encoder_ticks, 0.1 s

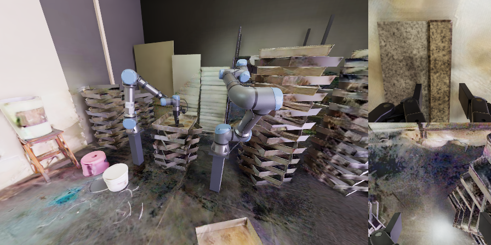R joints -72 -54 -111 -77 82 15, 374 -531 875, 49 1 -87, 1 -100 -1, 88. L joints -142 -98 -120 -51 90 -1, 185 26 528, 0 0 -100, -78 -63 0, 46. Camera -984 -559 1108, 85 36 -39, 39 -92 0
1232,1435,783,1172,2979,2218,88,434,932,679,1465,3075,2034,46

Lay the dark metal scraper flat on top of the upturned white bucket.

1232,1435,783,1172,2979,2218,88,434,928,679,1465,3076,2031,46
